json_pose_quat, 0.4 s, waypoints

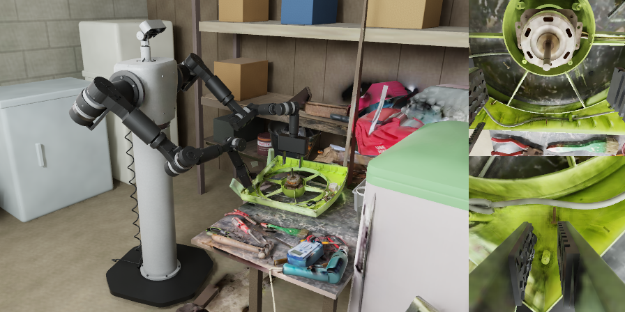R 460 126 73, 29 31 -90, 48 -87 -14, 16. L 637 239 190, 1 1 -100, 98 -21 0, 80. Camera 1031 -1677 936, -32 88 -34, 94 34 0
{"right": {"position": [0.460, 0.126, 0.073], "rotation": [0.120, -0.949, -0.227, -0.184], "gripper": 0.016}, "left": {"position": [0.637, 0.239, 0.190], "rotation": [0.002, -0.779, -0.627, -0.006], "gripper": 0.080}}

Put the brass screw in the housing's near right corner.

{"right": {"position": [0.456, 0.121, 0.097], "rotation": [0.120, -0.950, -0.222, -0.182], "gripper": 0.055}, "left": {"rotation": [-0.001, -0.780, -0.626, -0.003]}}
